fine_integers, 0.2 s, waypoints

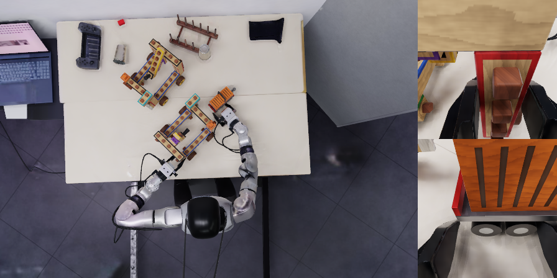R 448 -95 16, 71 55 -44, 61 -79 0, 68. L 232 101 124, 62 -74 -26, -76 -64 0, 31. Camera 240 -24 1505, 5 -1 -100, -9 -100 0
44803,-9508,1579,-22806,-7788,-14154,6752,23240,10133,12406,19567,-9086,14940,3124

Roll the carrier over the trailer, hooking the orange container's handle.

44931,-9863,1682,-22911,-7690,-14285,6758,23251,10141,12411,19572,-9089,14946,0
